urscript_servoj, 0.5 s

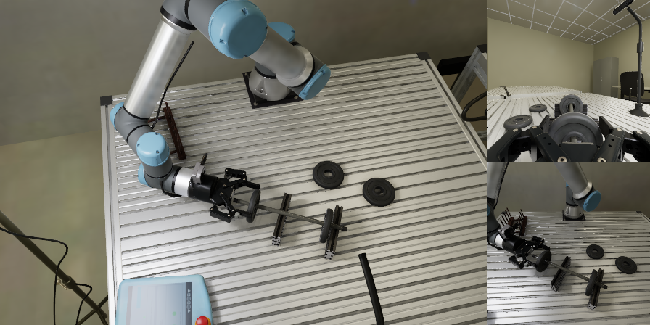R joints 25 -50 104 -52 -35 -1, 465 -170 93, 49 87 0, 87 -49 -1, 85. Camera 997 -316 1126, -53 12 -84, 22 98 0
servoj([0.4348, -0.8800, 1.8087, -0.9113, -0.6164, -0.0164])
rq_move(8)

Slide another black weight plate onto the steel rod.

servoj([0.4388, -0.8733, 1.8021, -0.9066, -0.6212, -0.0286])
rq_move(0)
